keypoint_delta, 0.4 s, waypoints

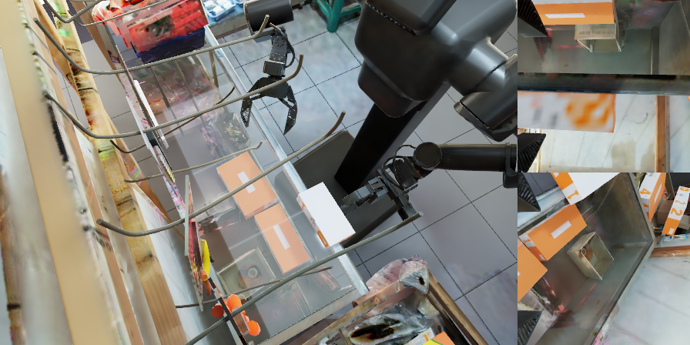R 17 842 475, -18 62 -77, -98 0 22, 103. L 230 966 292, -89 1 -46, -1 -100 -1, 103. Camera 956, 0 92 40, 100 0 0

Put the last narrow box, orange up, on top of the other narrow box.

R500500500496500501504500499 L500468498501497500497497500
